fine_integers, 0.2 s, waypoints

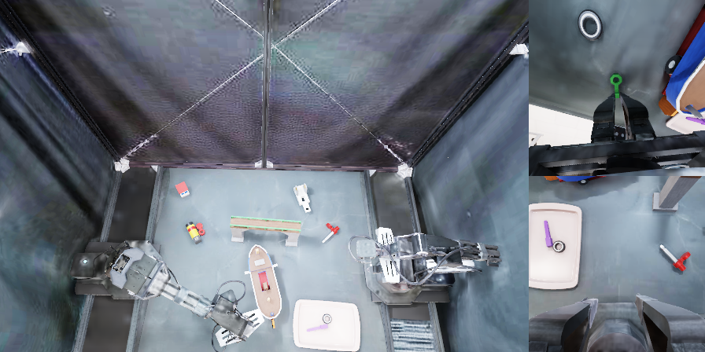R 1 -321 225, 0 34 -94, 100 -1 0, 38. L -197 64 23, 0 2 -100, 49 -87 -2, 7. Camera -222 6 1251, 44 0 -90, 2 -100 1
113,-32119,22550,-20421,-20228,-3577,3805,-19675,6391,2282,-30199,-7995,-28,730

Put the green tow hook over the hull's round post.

113,-32122,22550,-20414,-20226,-3571,3776,-19837,6020,5828,-30358,-8041,183,0
